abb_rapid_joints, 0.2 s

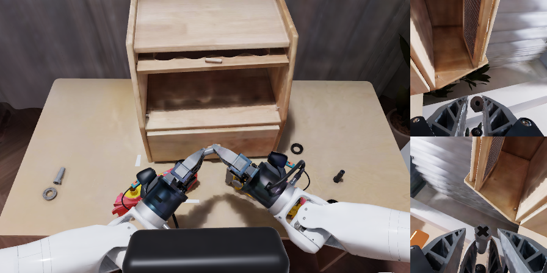R joints -30 -22 -19 -119 133 -26 40, 379 -39 256, 61 76 21, 41 -8 -91, 38. L joints 59 -35 -4 -115 -134 -29 -40, 375 -5 251, 69 -65 30, -29 12 95, 14. Camera -4 2 853, 58 -2 -81, -2 -100 1
T_ROB_R: MoveAbsJ [-29.6,-21.5,-19.5,-118.7,132.8,-26.0,40.4], vmax, fine, tool0;
T_ROB_R: g_MoveTo 38.1;
T_ROB_L: MoveAbsJ [58.5,-35.5,-4.2,-115.3,-133.5,-29.0,-40.0], vmax, fine, tool0;
T_ROB_L: g_MoveTo 13.9;

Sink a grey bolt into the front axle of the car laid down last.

T_ROB_R: MoveAbsJ [-29.8,-21.7,-19.6,-118.8,132.8,-26.8,40.3], vmax, fine, tool0;
T_ROB_R: g_MoveTo 0.0;
T_ROB_L: g_MoveTo 0.0;
